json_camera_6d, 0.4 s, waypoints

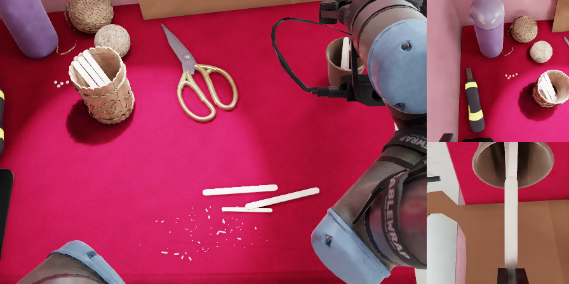R 207 -201 720, 8 -43 90, -100 1 9, 8. L -325 -172 471, 10 6 99, 99 -4 -10, 87. Camera 700, -8 -51 -86
{"right": {"position": [0.207, -0.201, 0.720], "rotation": [0.045, 0.901, 0.432, -0.996, 0.006, 0.091], "gripper": 0.008}, "left": {"position": [-0.325, -0.172, 0.471], "rotation": [-0.031, -0.997, 0.064, 0.994, -0.038, -0.100], "gripper": 0.087}}

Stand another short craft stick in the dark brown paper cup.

{"right": {"position": [0.211, -0.179, 0.765], "rotation": [0.044, 0.900, 0.433, -0.996, 0.005, 0.090], "gripper": 0.000}, "left": {"position": [-0.325, -0.172, 0.471], "rotation": [-0.031, -0.997, 0.064, 0.994, -0.038, -0.100], "gripper": 0.088}}
